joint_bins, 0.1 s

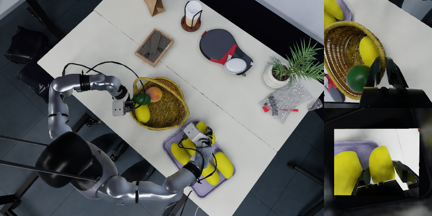R joints -79 -66 96 40 29 -16 33, 394 -238 55, 52 25 -82, 85 -12 51, 58. L joints -79 64 -75 0 -13 -20 -63, 264 70 74, -5 -45 -89, -59 73 -34, 11. Camera 146 -216 1075, 20 18 -96, 65 -76 0

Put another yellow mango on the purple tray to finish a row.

128 128 128 128 128 128 129 223 128 128 128 128 128 128 128 0
